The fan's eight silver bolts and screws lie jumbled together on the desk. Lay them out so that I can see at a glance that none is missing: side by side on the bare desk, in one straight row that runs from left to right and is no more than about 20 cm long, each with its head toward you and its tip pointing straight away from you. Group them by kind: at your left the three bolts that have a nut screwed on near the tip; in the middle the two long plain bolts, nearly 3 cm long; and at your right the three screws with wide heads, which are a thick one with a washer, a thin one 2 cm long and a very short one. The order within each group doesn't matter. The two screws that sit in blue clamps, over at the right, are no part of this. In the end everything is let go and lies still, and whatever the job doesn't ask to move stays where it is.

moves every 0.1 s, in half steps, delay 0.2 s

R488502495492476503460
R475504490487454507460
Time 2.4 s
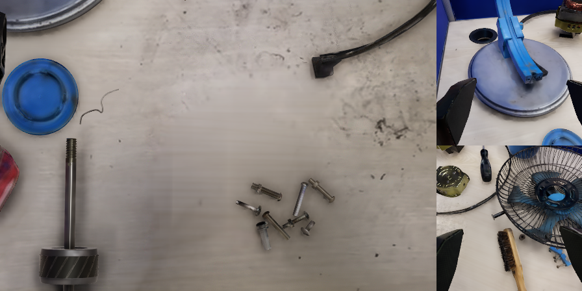C586 R569624269473560575594498535082e573620205 L446651286526532591596498474082e455643204

R457508486478420504460
R446510480476400500461e532430517
R442516479483388489473e532416523
R438520475493386485489
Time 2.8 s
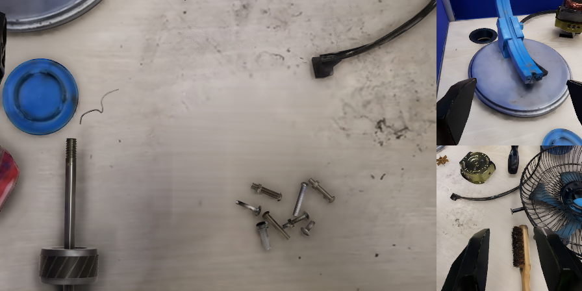C586 R565626267451566557578504562029e576614205 L446651286526532591596498474082e455643204

R434524476502386482500
R436526475506386481500
R438532473506386481500
R441538469500388482500
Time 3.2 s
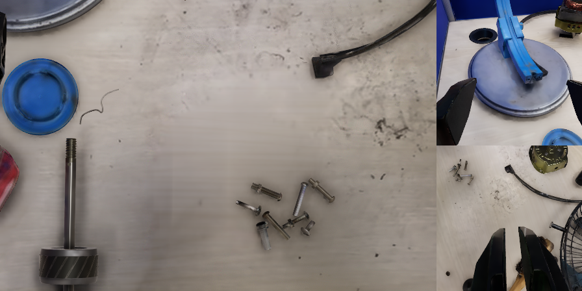C586 R553629264437577508513500599010e580599214 L446651286526532591596498474082e455643204

R443550463498390480500
R450558456496392478500
R454564456500392478500
R455560462506392479500
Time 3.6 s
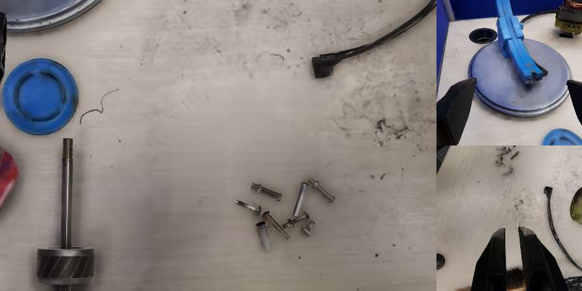C586 R542633261450584478453496588010e577592227 L446651286526532591596498474082e455643204

R453556468513392485500
R450550474519390488500
R448546478524388494500
R446546482528388498500
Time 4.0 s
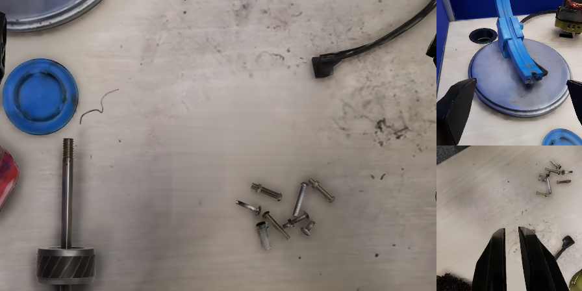C586 R533643255482589458409500540010e569593240 L446651286526532591596498474082e455643204

R446546484528388504500
R445548487527388506500e427520544
R451544490523400508500e433512536
R459540489519412508500
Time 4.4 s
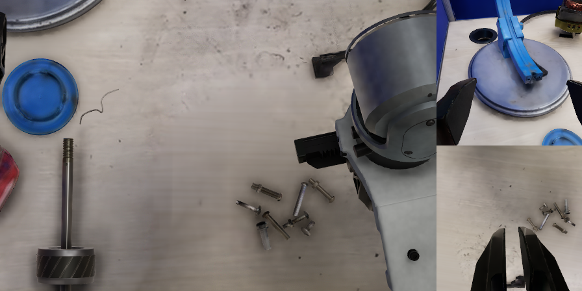C586 R523653250508594468404499474010e559600249 L446651286526532591596498474082e455643204

R471530492513438507500
R478518498511456507500
R488518503506478503500e481494508
R492524505504490504500e485492507
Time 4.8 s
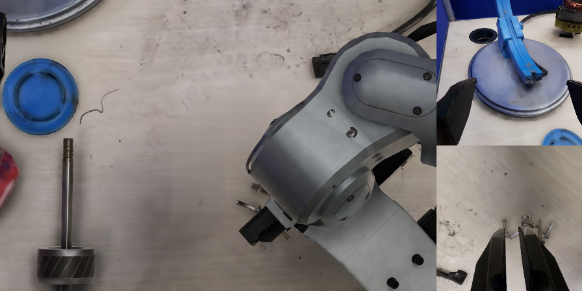C586 R516660248516597483427500432010e549603253 L446651286526532591596498474082e455643204

R496518504
R496508504
R494498504
R494496504
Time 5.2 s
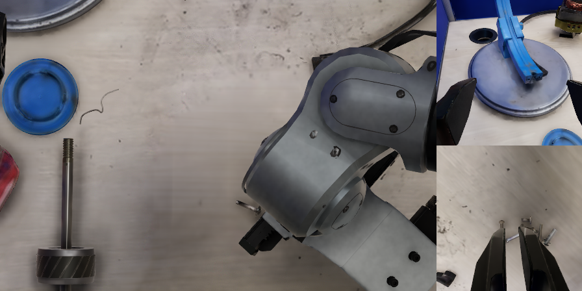C586 R516664248516598486432500427010e547603253 L446651286526532591596498474082e455643204

R494496504
R494496504
R496496504
R496496502
hold
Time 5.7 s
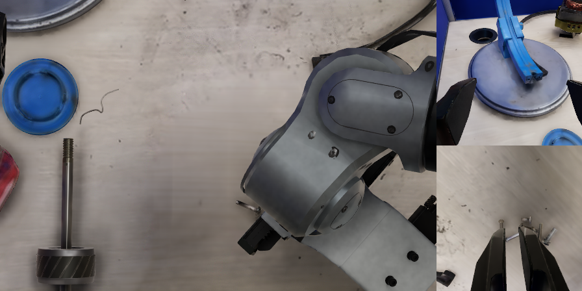C586 R516663248515598486432500427010e547603254 L446651286526532591596498474082e455643204

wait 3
R500504502
R500510504498498500500
R501514508
R501516510
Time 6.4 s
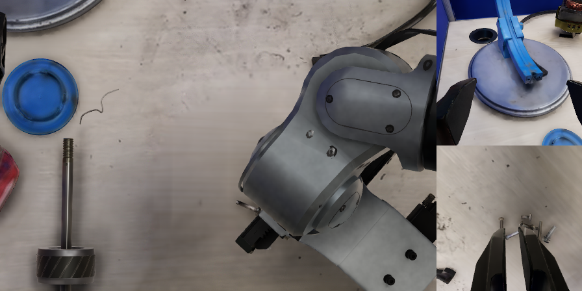C586 R515663248515598486432500427010e547603254 L446651286526532591596498474082e455643204

R501516510502498500500
R503516510
R503516510
R503516510500498500500
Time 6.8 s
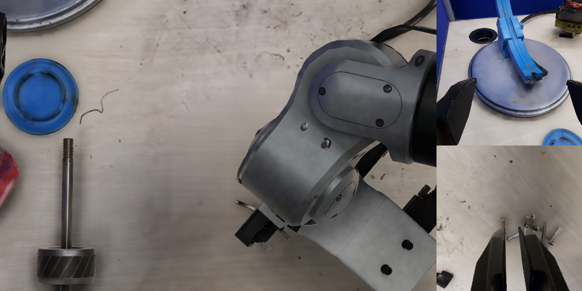C586 R515666250515598486433500426010e545605254 L446651286526532591596498474082e455643204

R501516510
R503516510500496500500
R503516510
R503514508
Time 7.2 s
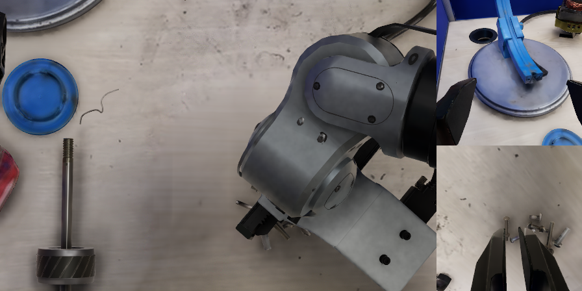C586 R515668251515598486434500425010e544607253 L446651286526532591596498474082e455643204

R502514504
R502512502
R502510502e498498502
R502508502e496494502
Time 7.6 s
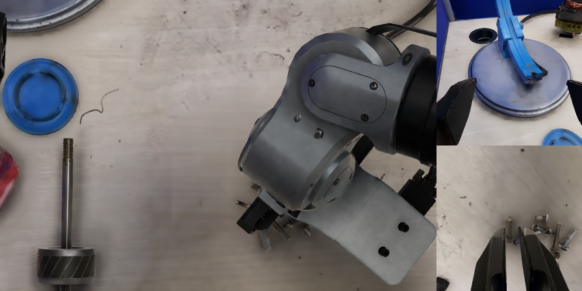C586 R515671251515598486435499424010e544608253 L446651286526532591596498474082e455643204

R506510501
R506512499
R506510501
R506510501
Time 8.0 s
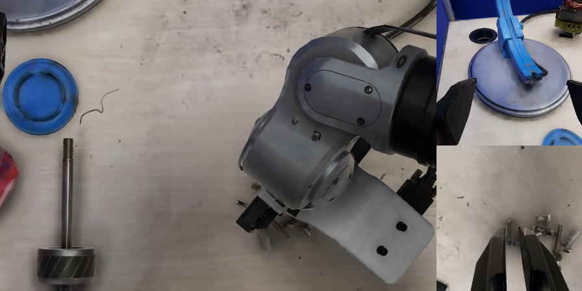C586 R515672252515598486435499424010e543608253 L446651286526532591596498474082e455643204

R506510501
R500500500
R500500500500500500500
hold
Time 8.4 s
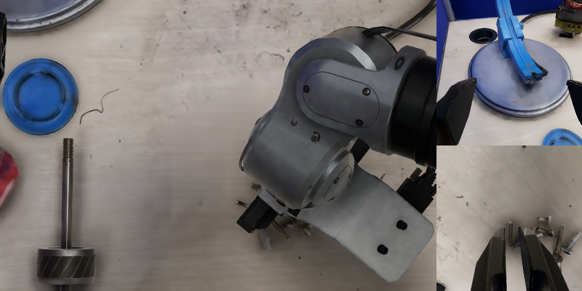C586 R515672252515598486435499424010e543608253 L446651286526532591596498474082e455643204

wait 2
R506502498
R508502495
R508502495
R504502498
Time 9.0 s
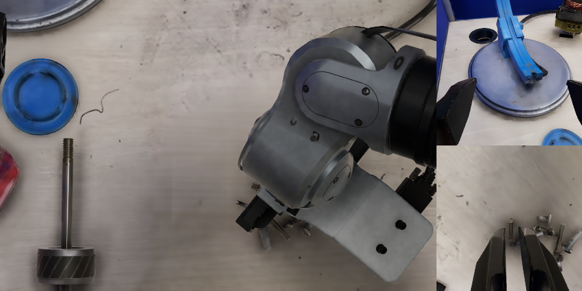C586 R515672251514598486435499424010e543608253 L446651286526532591596498474082e455643204

R504502500500500500490
R502502500500500500490
hold
hold
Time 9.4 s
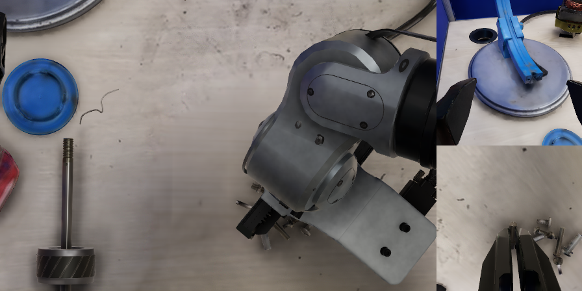C586 R515672251514598486435499424003e544608253 L446651286526532591596498474082e455643204

hold
R502492498
R502484498
R500474498
R498470500
R500478500
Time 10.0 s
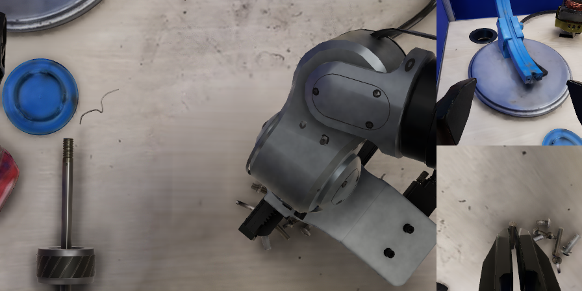C586 R515670251514598486435499424003e545607253 L446651286526532591596498474082e455643204

R500488500
R500494500
R500496502
R500496502
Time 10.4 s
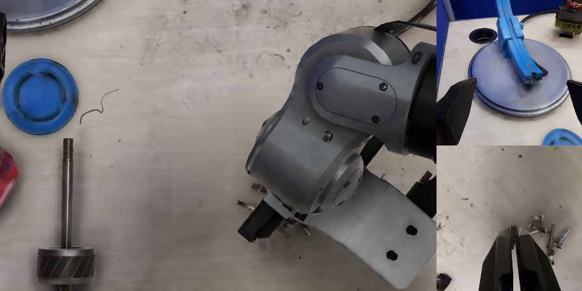C586 R515668251514598486435498424003e545605254 L446651286526532591596498474082e455643204

R500496504
hold
hold
hold
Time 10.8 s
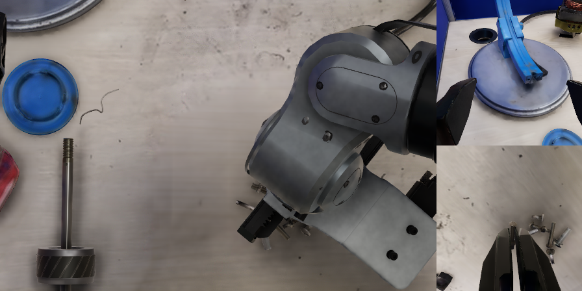C586 R515668251514598486435498424003e545605254 L446651286526532591596498474082e455643204

hold
R487494509500518498498
R474488520500534498498
R453490532500558498498
R443496539500572498498
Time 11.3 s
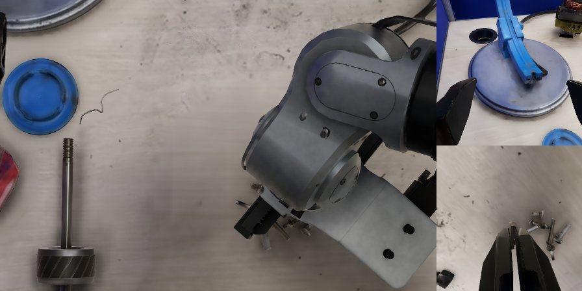C586 R514667252514598486432499427003e544604254 L446651286526532591596498474082e455643204

R435500544500582500498
R436500548500584500498
R441504543498576500498
R447506541500568500498
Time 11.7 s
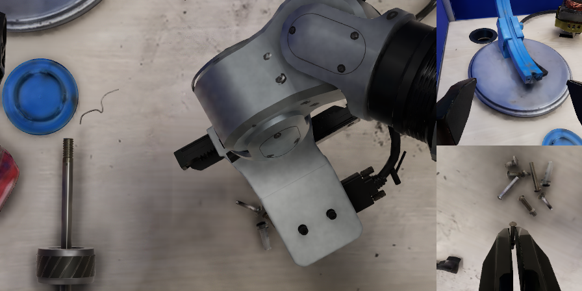C586 R505666258508598481408500460003e538603255 L446651286526532591596498474082e455643204

R461510531500550502498
R474516522500536502498
R485520511500518502498
R491522507500510502498
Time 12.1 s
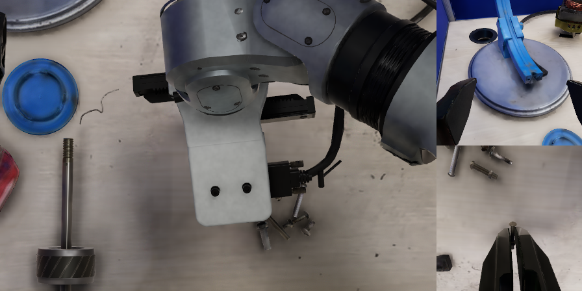C586 R497668264502598479400501495003e533605255 L446651286526532591596498474082e455643204

R494520504
R500520502
R502514500
R500508500
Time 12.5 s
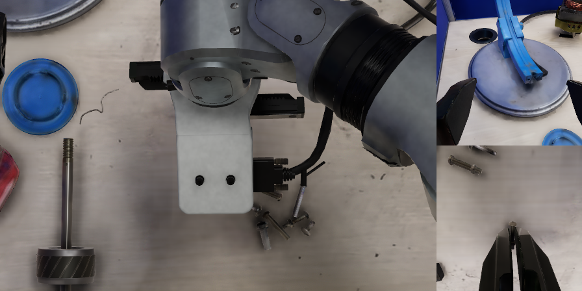C586 R495671265500598479400500501003e531607254 L446651286526532591596498474082e455643204

R500504500500498500514
R500504500500498500507
hold
hold
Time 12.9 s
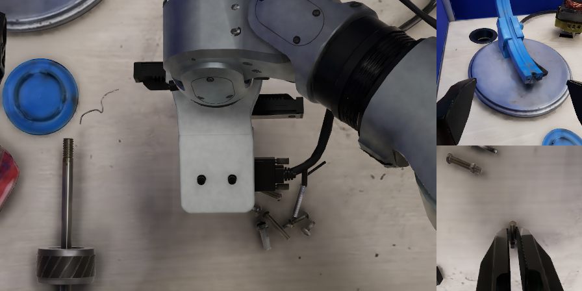C586 R496672265500598479400500501008e530608254 L446651286526532591596498474082e455643204

hold
hold
hold
hold
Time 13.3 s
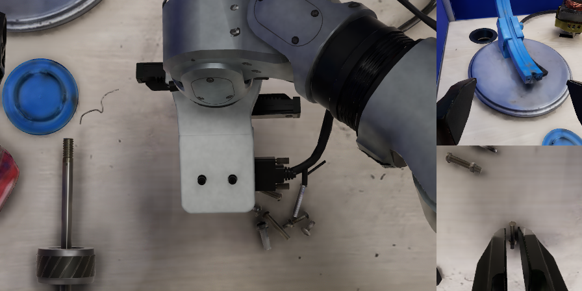C586 R496672265500598479400500501009e530608254 L446651286526532591596498474082e455643204

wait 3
R498492500
R498484500
R496474500
R496466500
R497466490500478502500
R502470478500454502500
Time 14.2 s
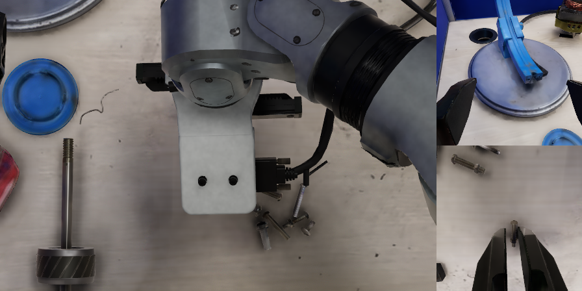C586 R496670265501598479400501500009e530607254 L446651286526532591596498474082e455643204

R507480461500420502500
R516490452500400500500
R520496446500388500500
R519496444500386500500
